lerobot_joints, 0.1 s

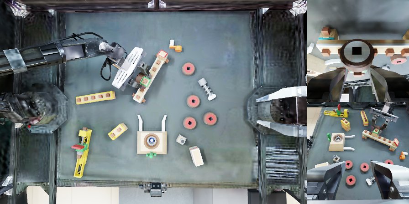R joints 1 -61 41 -1 58 2, -4 -255 308, 0 78 -63, 100 0 0, 43. L joints 29 10 25 -47 44 -91, 101 41 88, -31 -51 -80, 86 -51 -1, 31. Camera -1 1 700, 4 2 -100, 1 -100 -2
{"right_j1.pos": 0.7, "right_j2.pos": -60.6, "right_j3.pos": 40.6, "right_j4.pos": -1.2, "right_j5.pos": 57.9, "right_j6.pos": 1.5, "right_grip.pos": 72, "left_j1.pos": 29.2, "left_j2.pos": 10.1, "left_j3.pos": 24.7, "left_j4.pos": -46.8, "left_j5.pos": 44.2, "left_j6.pos": -90.6, "left_grip.pos": 51}

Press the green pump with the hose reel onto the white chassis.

{"right_j1.pos": 0.7, "right_j2.pos": -60.6, "right_j3.pos": 40.6, "right_j4.pos": -1.2, "right_j5.pos": 57.9, "right_j6.pos": 1.5, "right_grip.pos": 73, "left_j1.pos": 29.1, "left_j2.pos": 10.8, "left_j3.pos": 24.9, "left_j4.pos": -46.2, "left_j5.pos": 43.8, "left_j6.pos": -90.2, "left_grip.pos": 0}
